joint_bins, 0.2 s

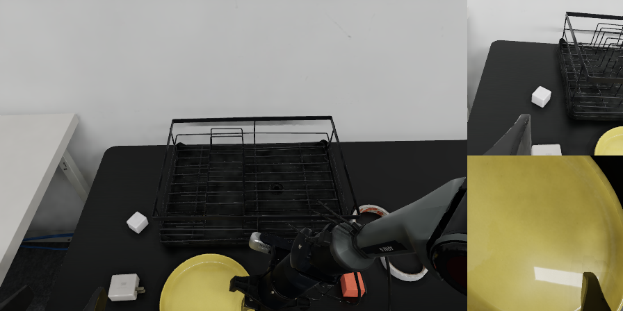R joints 47 126 -57 63 16 -6, 231 26 28, 2 41 -91, -13 -91 -40, 31. L joints -5 0 1 -4 23 -5, 175 277 247, 93 -13 -33, -10 -99 10, 100. Camera 13 40 679, 68 2 -73, -2 -100 -4

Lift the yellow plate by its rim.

128 130 127 134 127 122 79 128 128 128 128 128 128 255
